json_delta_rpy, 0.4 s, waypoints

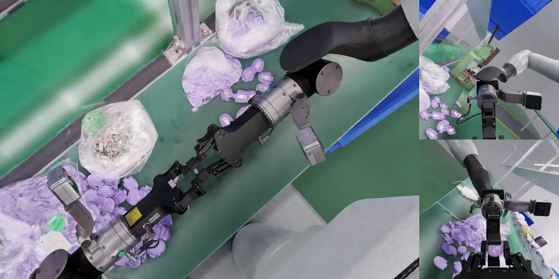R 257 3 156, 1 100 0, 71 -1 71, 25. L 258 16 153, 0 -100 0, -71 0 71, 34. Camera 200 41 760, 14 -13 -98, -66 -75 1

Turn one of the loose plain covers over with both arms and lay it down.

{"right": {"position": {"x": 0.6, "y": -0.3, "z": -0.4}, "grip": 0.55}, "left": {"grip": 0.33}}
